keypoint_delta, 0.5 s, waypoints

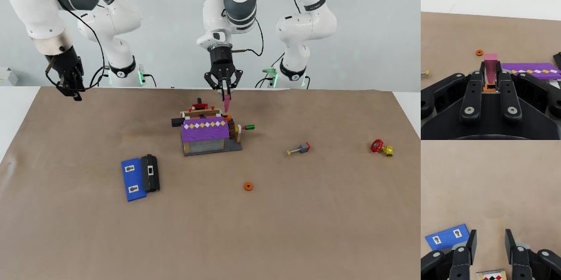R -389 600 625, 0 100 0, 1 0 100, 39. L 72 641 665, 13 50 -85, -99 1 -15, 18. Camera 853, 2 80 60, 100 -3 0

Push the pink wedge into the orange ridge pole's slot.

R500500500500500505500500496 L499506499517500504483500498
